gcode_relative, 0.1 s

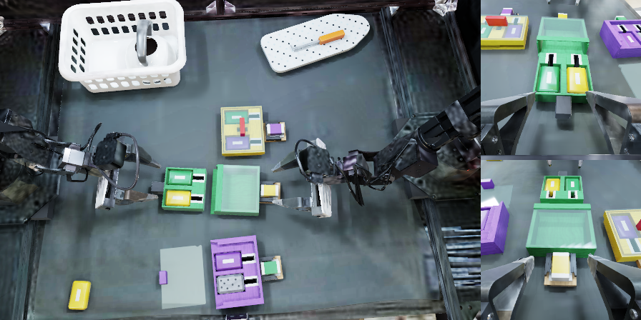R -57 -96 62, 5 85 -52, 100 -7 -1, 61. L -30 160 52, -10 -82 -56, -100 8 5, 61. Camera -279 -7 831, 34 -2 -94, -6 -100 0

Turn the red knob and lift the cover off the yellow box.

T1 G91 G1 X19.3 Y-4.2 Z2.4 A0.5 B0.0 C0.6 S62.0
T2 G91 G1 X12.1 Y-17.8 Z4.7 A0.3 B1.4 C0.8 S61.7
